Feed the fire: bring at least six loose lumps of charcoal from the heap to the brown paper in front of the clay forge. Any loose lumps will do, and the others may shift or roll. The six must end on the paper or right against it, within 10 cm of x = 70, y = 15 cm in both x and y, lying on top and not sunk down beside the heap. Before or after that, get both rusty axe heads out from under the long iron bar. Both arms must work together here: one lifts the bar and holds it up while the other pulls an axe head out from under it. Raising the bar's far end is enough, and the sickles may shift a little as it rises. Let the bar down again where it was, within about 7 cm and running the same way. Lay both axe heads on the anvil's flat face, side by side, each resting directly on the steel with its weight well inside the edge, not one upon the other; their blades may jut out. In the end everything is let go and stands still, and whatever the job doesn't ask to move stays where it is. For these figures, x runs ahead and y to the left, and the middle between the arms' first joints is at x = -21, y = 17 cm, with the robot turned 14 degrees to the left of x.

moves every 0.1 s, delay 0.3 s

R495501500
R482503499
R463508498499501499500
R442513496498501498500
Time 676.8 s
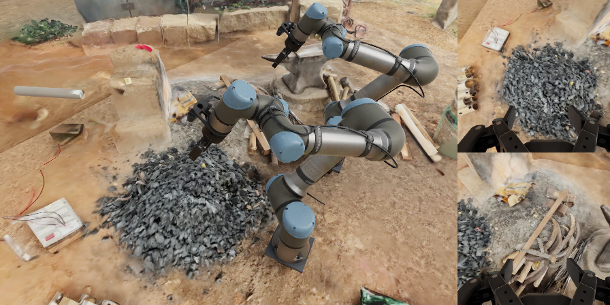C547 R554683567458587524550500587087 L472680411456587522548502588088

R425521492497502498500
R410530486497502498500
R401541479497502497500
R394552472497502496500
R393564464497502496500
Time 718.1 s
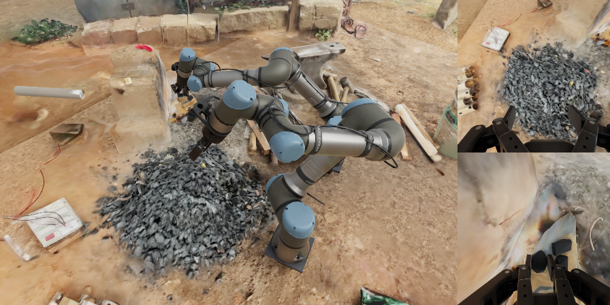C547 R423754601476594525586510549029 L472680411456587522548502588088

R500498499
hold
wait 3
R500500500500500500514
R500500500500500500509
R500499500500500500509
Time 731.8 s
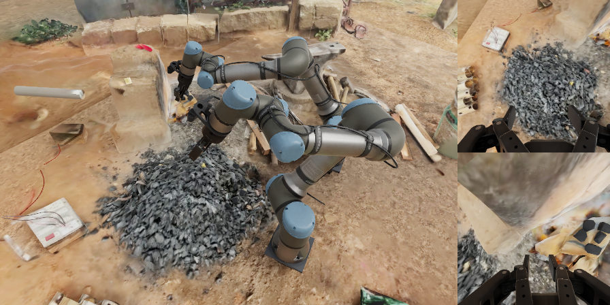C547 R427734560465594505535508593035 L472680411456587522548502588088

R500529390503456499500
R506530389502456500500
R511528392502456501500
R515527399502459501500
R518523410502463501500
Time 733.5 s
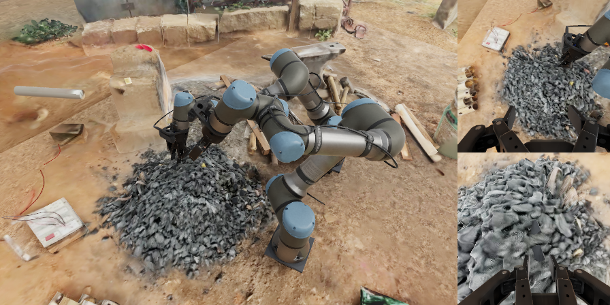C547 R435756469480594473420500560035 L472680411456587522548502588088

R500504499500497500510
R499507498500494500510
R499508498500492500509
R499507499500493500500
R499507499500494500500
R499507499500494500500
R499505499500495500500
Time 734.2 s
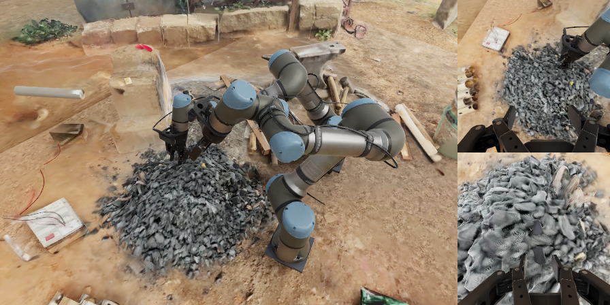C547 R434758468482594471416501555045 L472680411456587522548502588088

R500504499500496500500
R499504499500496500500
R499504499500496500500
R499504500500496500500
R500503500500497500500
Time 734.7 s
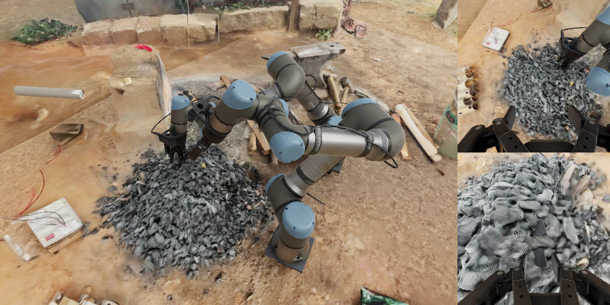C547 R434761467484594470412501548045 L472680411456587522548502588088

R500503500500497500500
R500503500500497500500
R500503500
R499503500500498501500
R499503499500498501500
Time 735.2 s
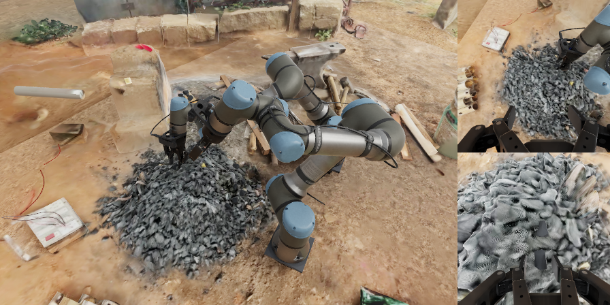C547 R434762467486594469410501543045 L472680411456587522548502588088

R500503499500497500500
R501504499500497499500
R500503499500497500500
R499503500
R499502500500498500500
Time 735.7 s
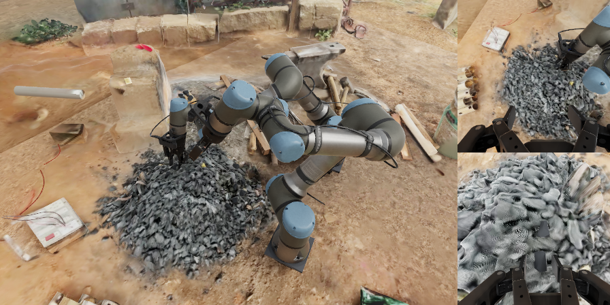C547 R434764466487594468408500539045 L472680411456587522548502588088

R500503500500498500500
hold
hold
hold
hold
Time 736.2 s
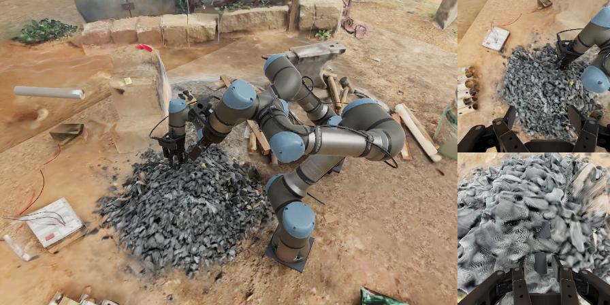C547 R433764466488594468407500536045 L472680411456587522548502588088

R501501501501500500460
R501500501500500500460
R500499500500500500460
R500502501500500499471
R501501501501500499479
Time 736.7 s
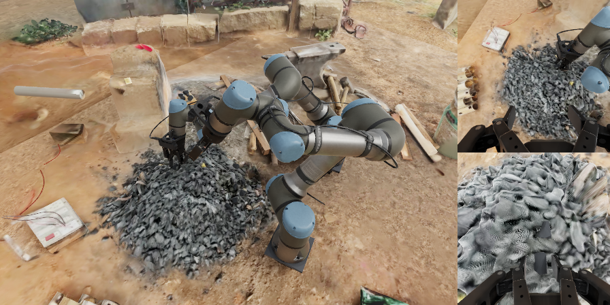C547 R434764466488594468407500536036 L472680411456587522548502588088

R500501501501500500479
R501489502501500500479
R501478502
R501464518500507500490
R501459534499515501490
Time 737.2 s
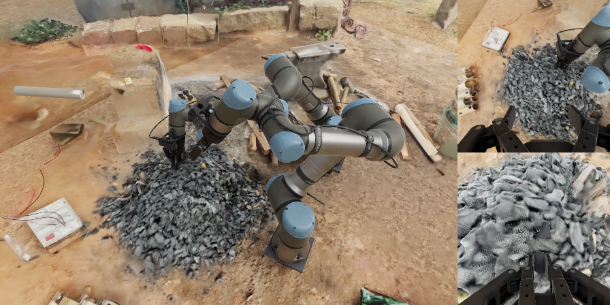C547 R434764466488594468407500536021 L472680411456587522548502588088

R503459550500522500490
R504463551500522500490
R503464552500522500490
R504465552500523500490
R503464553500523500490
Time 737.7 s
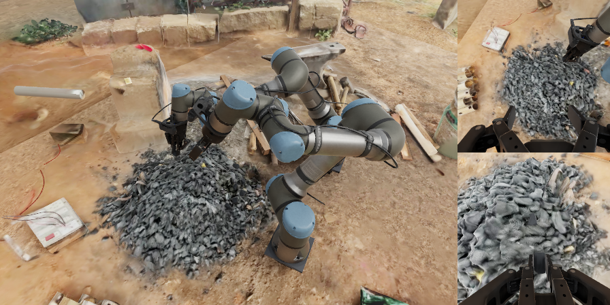C547 R434749478483594471415500552021 L472680411456587522548502588088

R504465553500523500490
R502477534500514501490
R501488514500506501490
hold
hold
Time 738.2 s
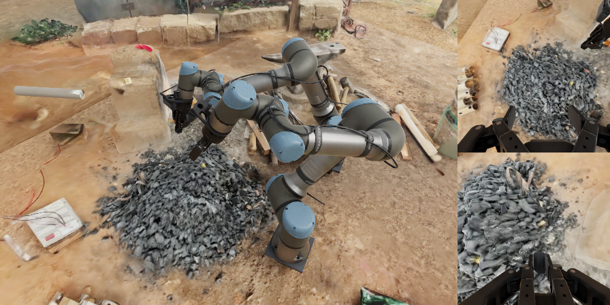C547 R436735501474594479438500578021 L472680411456587522548502588088

hold
hold
hold
hold
hold
hold
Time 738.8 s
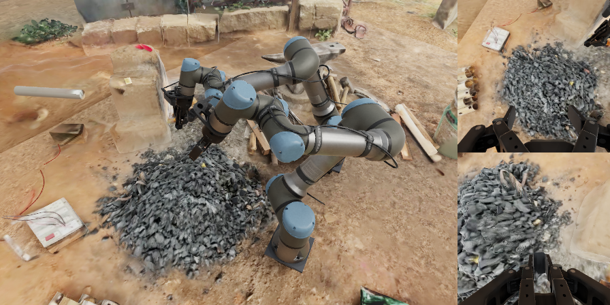C547 R436733503473594480440500580021 L472680411456587522548502588088

R500501502500502500490
R498503508500505499490
R495505518500511498490
R492508528500516498490
R490512537500522498490
R489514545500526498490
R489516552499530497490
R489517557499533498490
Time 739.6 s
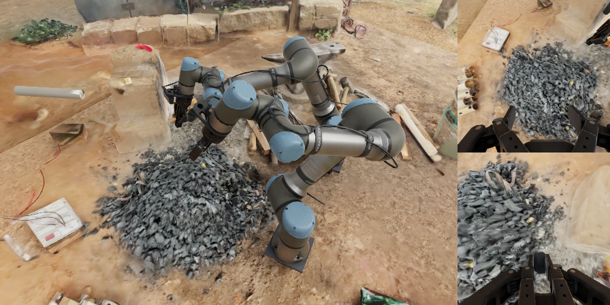C547 R434734509472594483452501587021 L472680411456587522548502588088

R490518561499536498490
R492519564499538499490
R493519567499539500490
R496519567499538501490
R498518567499538501490
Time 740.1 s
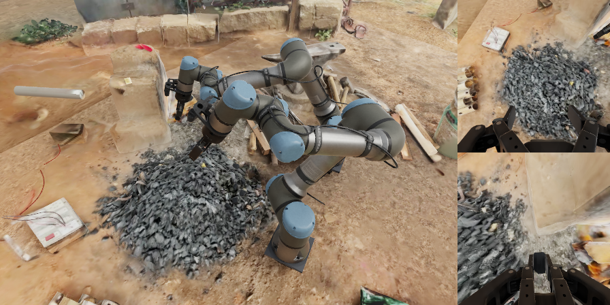C547 R429741533470595497499503600021 L472680411456587522548502588088

R500517566499537502490
R502517562499535503490
R503515558500533503490
R505514552499529503490
R504512546500526503490
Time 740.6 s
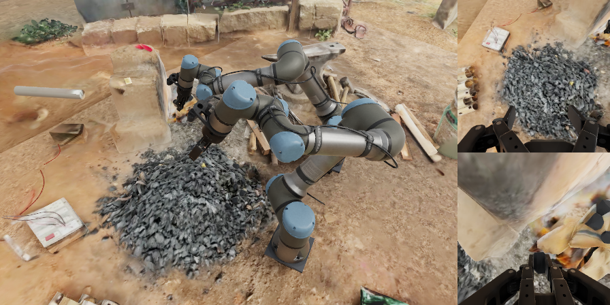C547 R428748562471595513555505584021 L472680411456587522548502588088

R505511538500521503490
R503508528500516502490
R503505518500509501490
R501503509500504501490
R501502503
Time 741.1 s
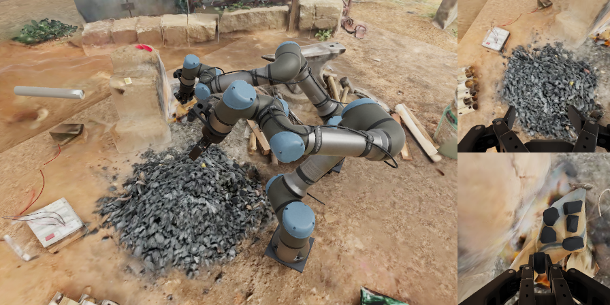C547 R429753582474594524583509555021 L472680411456587522548502588088

R500502502
R501501502
R500501502
hold
hold
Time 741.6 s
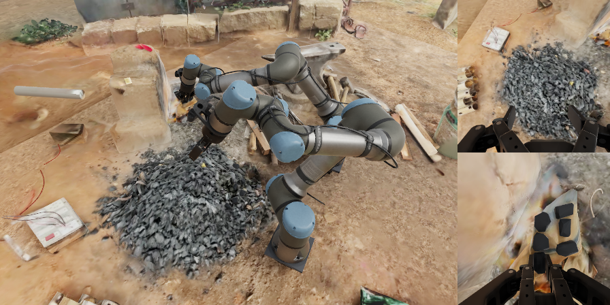C547 R430754586475593525586510550021 L472680411456587522548502588088

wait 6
R500500500500500500517
R500499500500500500517
R500499500500500500517
R500499500500500500510
R506488497500501500500
R511476495500503500500
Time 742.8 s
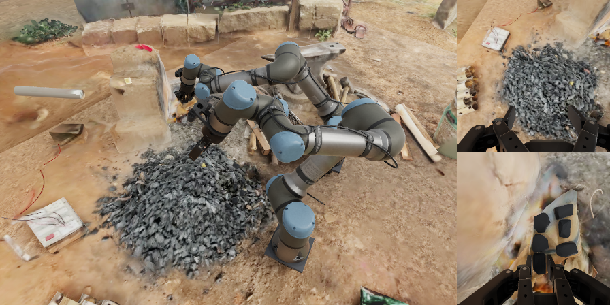C547 R430754586475593525586510550033 L472680411456587522548502588088

R520470496500510500500
R524474498500515500500
R529478501500519500500
R529479502500519500500
R529480503500520500500
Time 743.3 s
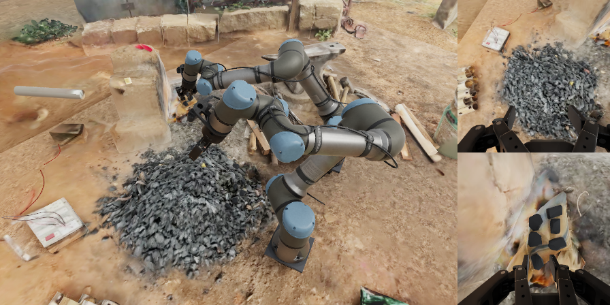C547 R434747585477593527590510543038 L472680411456587522548502588088

R529480503500520500500
R529480503500520500500
R529480502500520500500
R518487501500513500500
R508494500500505500500
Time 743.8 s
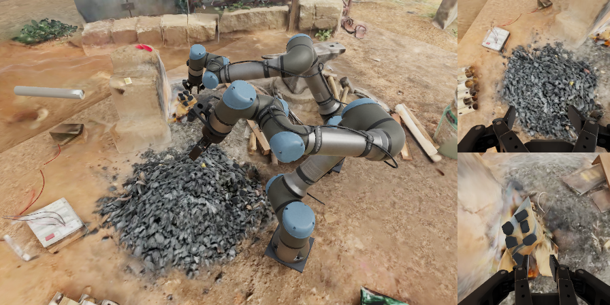C547 R447739587486593533599510514038 L472680411456587522548502588088

hold
hold
hold
hold
R506504508498504501500
